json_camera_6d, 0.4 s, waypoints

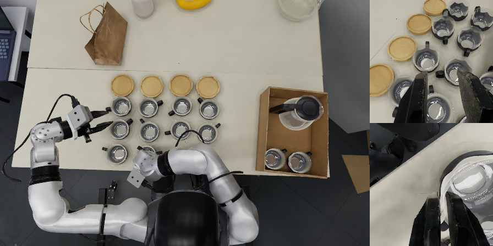R -112 136 836, 2 18 98, -82 -56 12, 4. L -233 -14 701, 74 -28 61, 47 87 -17, 26. Camera 896, -1 -18 -98
{"right": {"position": [-0.112, 0.136, 0.836], "rotation": [-0.569, 0.811, -0.135, -0.822, -0.557, 0.120], "gripper": 0.004}, "left": {"position": [-0.233, -0.014, 0.701], "rotation": [0.480, -0.409, -0.776, 0.466, 0.868, -0.170], "gripper": 0.026}}

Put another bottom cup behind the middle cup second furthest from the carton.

{"right": {"position": [-0.113, 0.138, 0.845], "rotation": [-0.569, 0.812, -0.131, -0.822, -0.558, 0.115], "gripper": 0.000}, "left": {"position": [-0.233, -0.014, 0.701], "rotation": [0.480, -0.409, -0.776, 0.466, 0.868, -0.170], "gripper": 0.027}}
